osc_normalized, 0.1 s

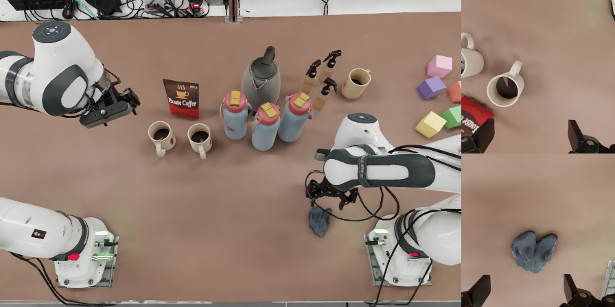R 86 -287 85, -47 7 -88, -13 -99 -1, 86. L 332 358 263, 1 1 -100, -39 92 0, 85. Camera -89 8 1036, 36 2 -93, -1 -100 -2

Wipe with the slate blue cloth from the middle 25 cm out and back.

[0.001, -0.001, 0.003, 0.005, -0.001, -0.004, -1.00, 0.000, 0.000, 0.000, 0.000, 0.000, 0.000, -1.00]
